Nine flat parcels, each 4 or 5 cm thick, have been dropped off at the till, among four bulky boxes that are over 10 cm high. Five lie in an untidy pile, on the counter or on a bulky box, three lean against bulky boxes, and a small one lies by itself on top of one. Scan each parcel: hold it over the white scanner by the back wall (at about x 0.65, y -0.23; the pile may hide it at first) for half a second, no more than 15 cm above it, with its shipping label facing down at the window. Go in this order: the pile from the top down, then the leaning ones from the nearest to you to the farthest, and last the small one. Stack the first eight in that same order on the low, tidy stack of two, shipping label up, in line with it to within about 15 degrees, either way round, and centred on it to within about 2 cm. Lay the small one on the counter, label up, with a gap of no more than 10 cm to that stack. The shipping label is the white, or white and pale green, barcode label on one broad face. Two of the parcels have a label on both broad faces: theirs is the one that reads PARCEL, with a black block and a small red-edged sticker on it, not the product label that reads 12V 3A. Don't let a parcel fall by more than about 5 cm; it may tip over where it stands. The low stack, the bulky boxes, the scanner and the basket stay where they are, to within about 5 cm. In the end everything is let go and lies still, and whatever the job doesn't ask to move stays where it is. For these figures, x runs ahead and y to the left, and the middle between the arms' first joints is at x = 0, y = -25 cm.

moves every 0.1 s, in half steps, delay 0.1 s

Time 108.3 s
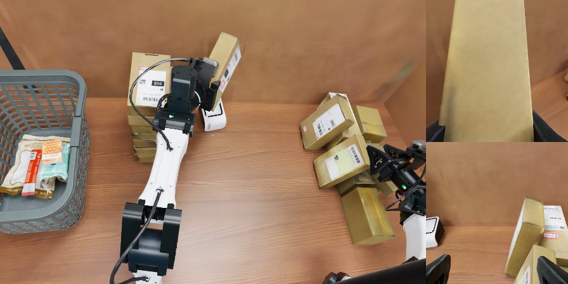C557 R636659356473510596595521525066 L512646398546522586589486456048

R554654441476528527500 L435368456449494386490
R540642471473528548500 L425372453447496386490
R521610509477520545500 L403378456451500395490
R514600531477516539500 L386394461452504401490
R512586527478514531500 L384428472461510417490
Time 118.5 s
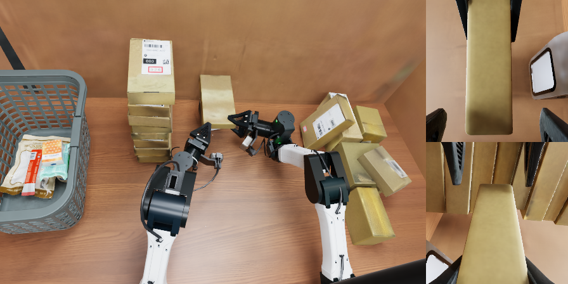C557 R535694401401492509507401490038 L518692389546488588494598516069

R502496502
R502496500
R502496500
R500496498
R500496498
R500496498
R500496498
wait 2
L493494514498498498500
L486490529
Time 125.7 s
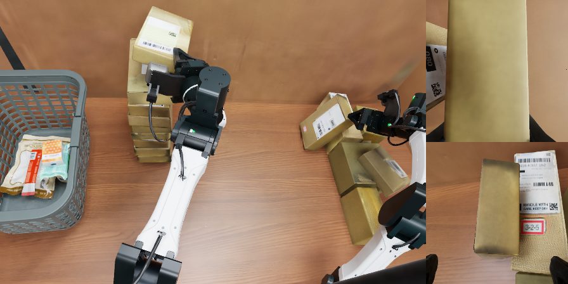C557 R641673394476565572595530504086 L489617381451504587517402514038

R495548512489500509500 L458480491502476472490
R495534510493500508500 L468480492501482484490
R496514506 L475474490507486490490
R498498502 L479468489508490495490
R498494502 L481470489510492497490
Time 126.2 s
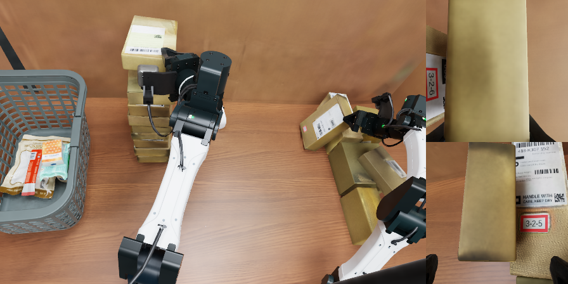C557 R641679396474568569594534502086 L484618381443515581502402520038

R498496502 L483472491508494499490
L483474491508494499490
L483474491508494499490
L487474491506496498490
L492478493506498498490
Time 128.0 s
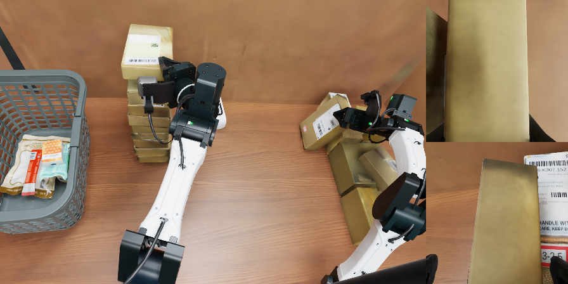C557 R635683404475561575595531506086 L483627383440513579500401516038

R509534493490508499500 L507504484498502500505
R509528493492506499500 L509514489496502502493
R509528491492506499500 L509518493488502501504
R507528490492506499500 L510518495480502501505
R507522492492504497500 L510510499472502498511
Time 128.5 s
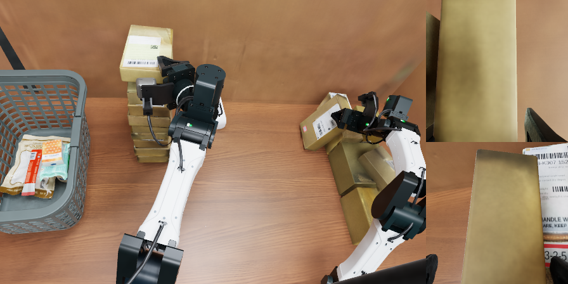C557 R635686404476563574595532503086 L482627381440515579500402518049

R506510496 L511498509470502496509
R504504498 L515512519468504496508
L518526527466504496500
L518528525472506496500
L516526525482506495500
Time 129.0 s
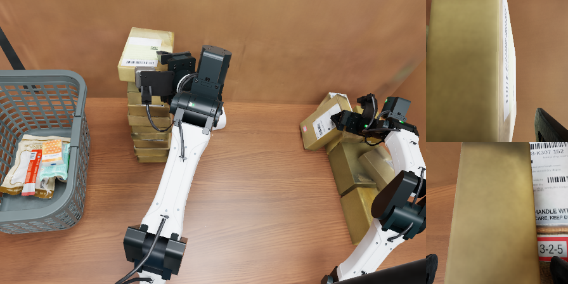C557 R636688403478565573595531501086 L482624380439531573499408539061

L515528519488506495500
R500496502 L513530517490504497500
R500494502 L511534515488504499500
R500494502 L509536515488504501500
R500494502 L510536497488504501500
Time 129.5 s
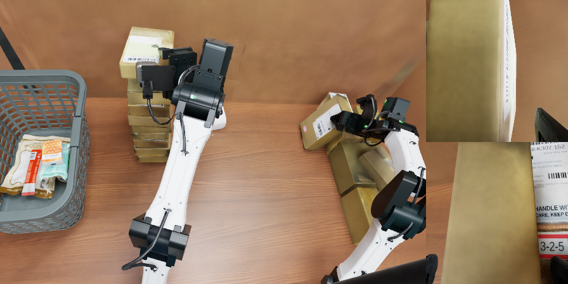C557 R636689403478566572595531501086 L483623381441534573497409541061

R500494502 L512532477490504501500
R500494502 L511524457492502501500
R500494502 L508496436
R500494502 L507478424
R500496502 L507478428
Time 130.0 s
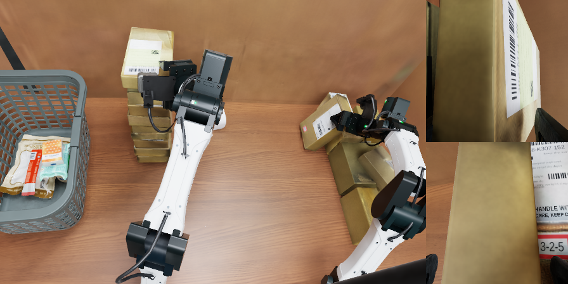C557 R636689403478566572595531501086 L484630376441539571498412547062

L503484450
L502490470
L501496482
L503498484
L503496484
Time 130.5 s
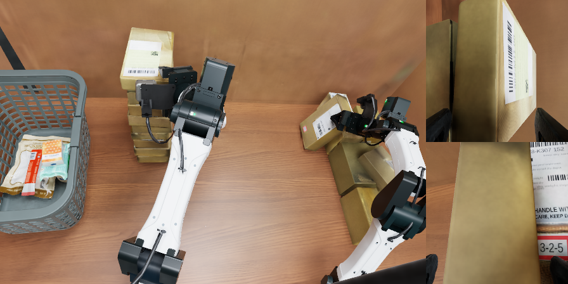C557 R636688403478565572595531501086 L484628371442539571498411546062

L501492486
L499490490
L498500496
L502508502
L504512504
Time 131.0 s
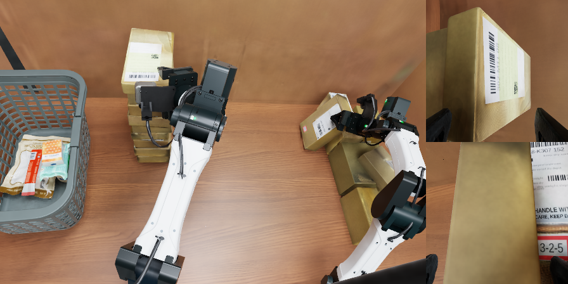C557 R636688403478565572595531501086 L484626368440537572498410544062

L504508504
L502508504
L502506504
L502506504
L502506504
L502506504
L502506504
R500500502502500500484 L502506504
R500500502502500500484 L502506504
R498502502500500502472 L502504504
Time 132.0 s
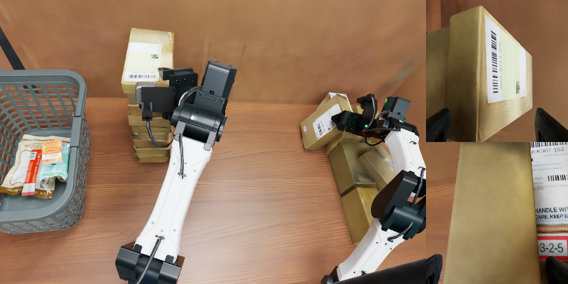C557 R636688403478565572595531501075 L484627368440537571498410544062

R498504502500500502480 L502504504
R498504504500500502472 L502504504
R498504504500500502480 L502504502
R498504504500500502460
R496502504500500502460
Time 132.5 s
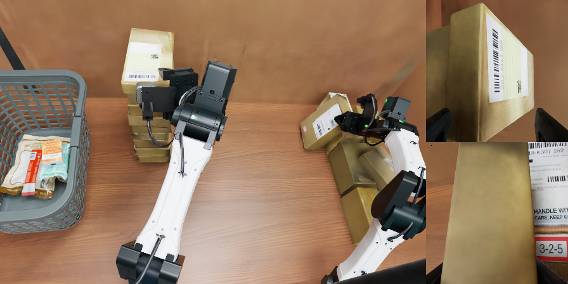C557 R636688403478565573595531501052 L484627369441537571498411545062

R488478503500500502460
R480456503
R460428497509490509490
R444404496521482513490
R411378484541460523490
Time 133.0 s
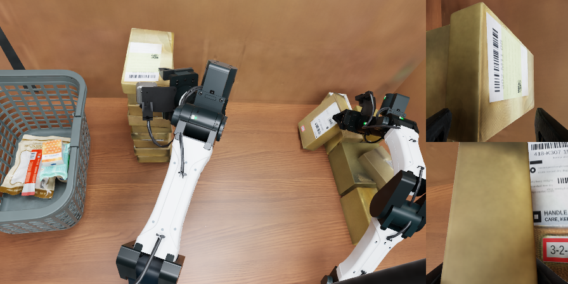C557 R633686403475566571595532503052 L484627369441537571498411545062

R380350470558440528490
R361352457573424519490
R353370446578418507490
R367408443574424497490
R384438442571432491490
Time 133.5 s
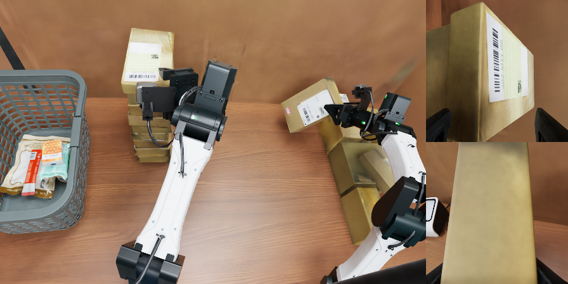C557 R615670403445535576583530546052 L484627369441537571498411545062

R403454446569442486490
R415458446567450482490
R421458447569456480490 L527486492501506512500
R425460449572460479490 L551474485502512524500
R427464449572462477490 L590490476510514535506
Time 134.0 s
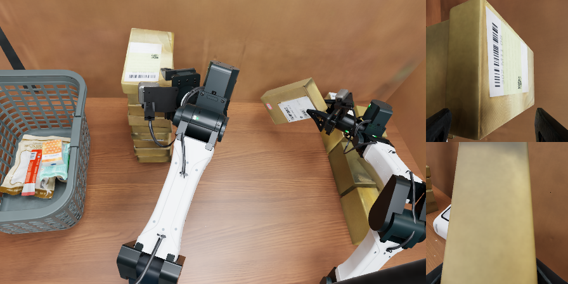C557 R599669400425510565565493576052 L487628369442536573501411545062

R431474451572466475490 L603504463515512539506
R431484455574468473490 L585550461520502525508
R430500459574470473490 L556588474523494510505
R422522465578468473490 L529616486524490498506
R414546470578464471490 L518624493524490494500
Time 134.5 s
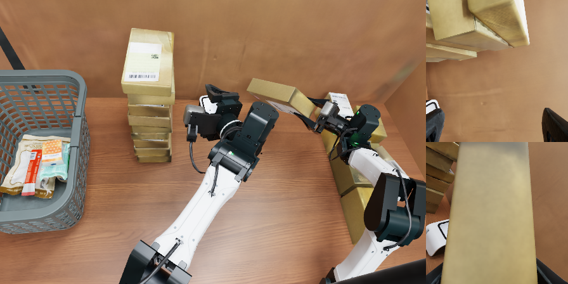C557 R586665396412493548542441569052 L511640369448517584513405527073

R397568479582458471490 L516616495525494492505
R385568486592454470490 L518620501520496493500
R379562512602454475490 L523636510512502499505
R378552532610458479490 L527642514510506505500
R392550553597466488490 L535644522505512514505
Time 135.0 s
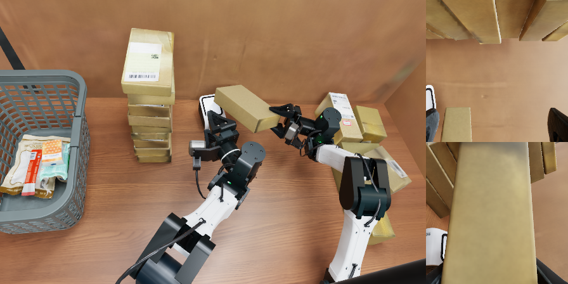C557 R562680396401492513512407534052 L516665370448503586499400503081

R406552562583474493490 L544648533500516526500
R436540552558484498490 L560634562502526530500
R459526537544492499490 L573614585508532533500
R485500521528498500490 L570560589517532517500
R497482512522502501490 L561514584524530504500
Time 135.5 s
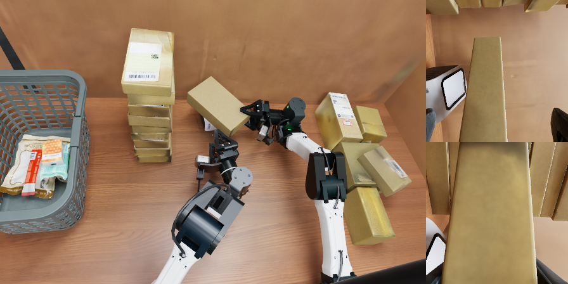C557 R545693407400494492506400497052 L525695379459492591507400495085

R502476506516502501490 L534482556520520497500
R502480506510504501490 L518476535514512499500
R502482506508504503490 L507480518508506501500
R502482506506504502490 L501484514506504500500
R502484506 L499486512
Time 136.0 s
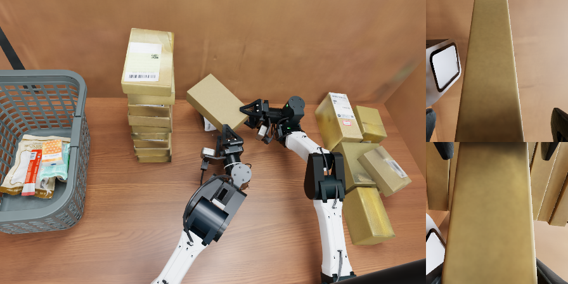C557 R545692408401495491506401489052 L531696387468486594506401487085

R502492506 L497488512
R502492506 L497490510
R502492506 L500494506
R502492506
R502494504
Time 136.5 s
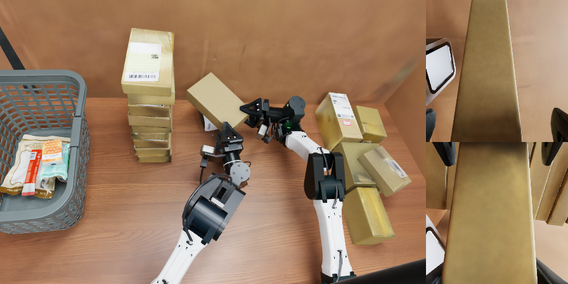C557 R545691408401494492507401489052 L531694389469484594506401485085

R502494502
R502496500
hold
hold
L505502516500494496500
L510504535498490494500
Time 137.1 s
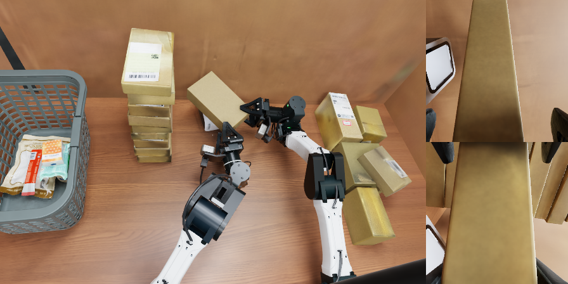C557 R545691408400494493507401489052 L532694389469483594506401484085

L501502546496490496500
L485500545496492496500
L473494544498494496500
L473494546500496496500
L486500529
